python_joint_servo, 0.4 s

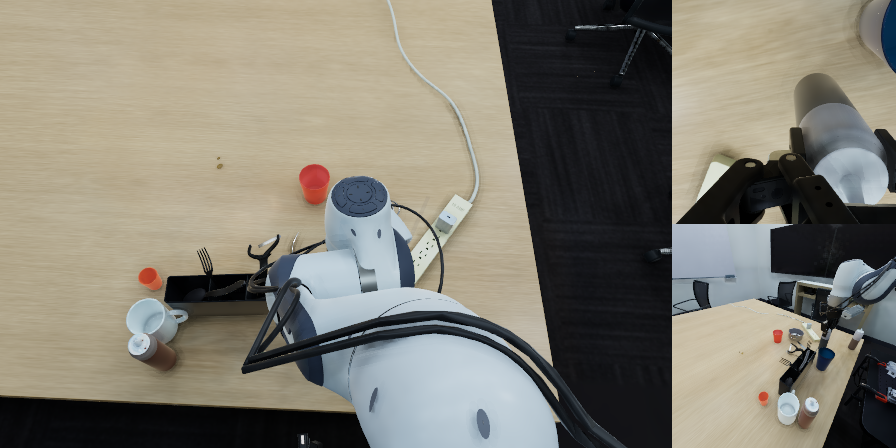R joints 8 0 -1 -145 -2 146 22, 452 55 171, 0 0 -100, 26 97 -1, 47. Camera 171 92 986, 46 -1 -89, 0 -100 1
arm.servo_j([0.137, -0.007, -0.018, -2.537, -0.037, 2.541, 0.385])
arm.gripper.move(0.047)

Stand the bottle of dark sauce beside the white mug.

arm.servo_j([0.138, -0.015, -0.017, -2.533, -0.033, 2.533, 0.382])
arm.gripper.move(0.007)
